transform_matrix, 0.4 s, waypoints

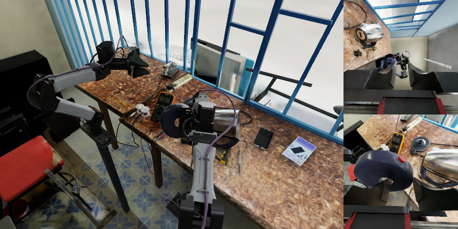R 215 -112 225, 54 74 -39, 75 -64 -18, 64. L 255 168 349, 63 -78 2, -6 -2 100, 34. Camera -278 -458 853, 54 48 -70, 67 -75 0
right matrix: 0.389 0.747 0.540 0.215 0.196 -0.639 0.744 -0.112 0.900 -0.184 -0.395 0.225; gripper: 0.064
left matrix: 0.778 -0.055 0.625 0.255 0.625 -0.017 -0.780 0.168 0.054 0.998 0.021 0.349; gripper: 0.034

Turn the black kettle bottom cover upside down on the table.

right matrix: 0.788 0.356 0.503 0.188 0.126 -0.892 0.435 -0.167 0.603 -0.279 -0.747 0.178; gripper: 0.024
left matrix: 0.794 0.070 0.604 0.253 0.605 -0.002 -0.796 0.166 -0.054 0.998 -0.044 0.323; gripper: 0.035
